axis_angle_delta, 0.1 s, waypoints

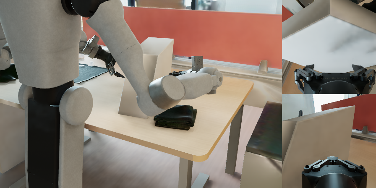R 494 -249 148, 55 81 -22, 81 -58 -9, 0. L 471 -31 145, 51 -67 -54, -79 -13 -59, 102. Camera -725 -808 594, 80 47 -38, 50 -86 -1

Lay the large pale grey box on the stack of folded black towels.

right position: 0.2 0.3 -0.1; rotation: -0.54 0.33 0.78 0.2
left position: 0.2 -0.6 -0.2; rotation: 0.44 -0.02 -0.90 1.0
